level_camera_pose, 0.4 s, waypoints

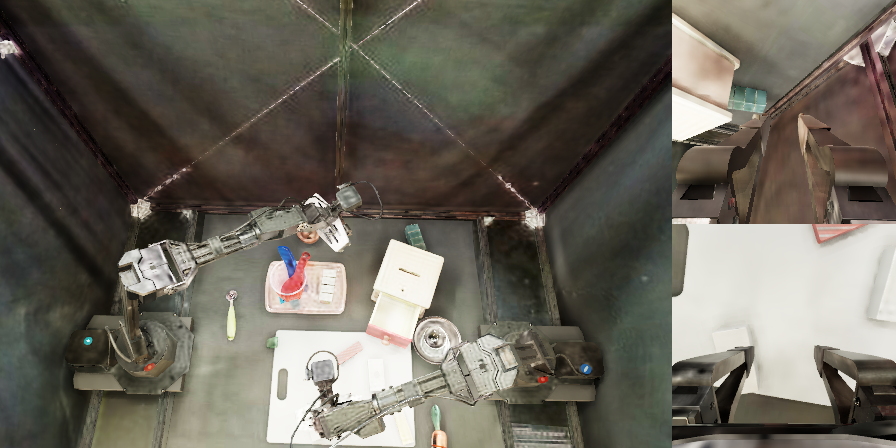R 10 1182 93, 3 98 21, 98 -7 20, 53. L 41 1086 525, 52 79 31, -51 0 86, 20. Camera 1253, 1 90 44, 100 -2 0
R502795273503598521598493520053 L510772381552579531449500586020

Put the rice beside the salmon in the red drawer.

R492799265501600501595499532055 L509770382553579532448500585020
